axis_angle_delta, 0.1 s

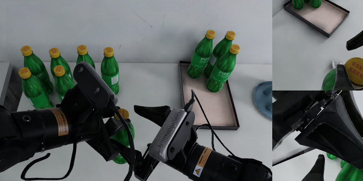R 189 -20 321, 55 81 -20, 83 -56 1, 76. L 204 -1 330, 43 -64 -64, -83 -56 1, 27. Camera 2 -8 721, 56 -6 -83, -4 -100 5

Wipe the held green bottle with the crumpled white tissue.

right position: -0.6 -2.7 -5.5; rotation: -0.64 0.73 -0.22 10.2; gripper: 7.6
left position: 1.8 1.8 3.6; rotation: -0.62 -0.54 0.57 7.1; gripper: 0.0
